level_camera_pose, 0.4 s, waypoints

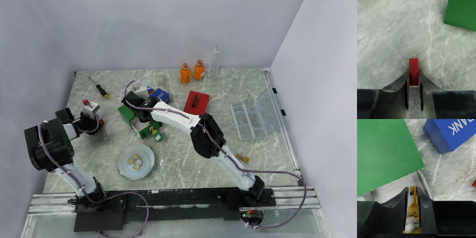R -139 876 550, -8 78 63, 95 -12 27, 14. L -388 928 534, 38 57 73, 89 0 -46, 14. Camera 952, 0 85 52, 100 0 0
R465719387492578563595488527014 L403732384538557573589500454014

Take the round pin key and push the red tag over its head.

R472710387498576564598489516000 L407717382536556574588506453000
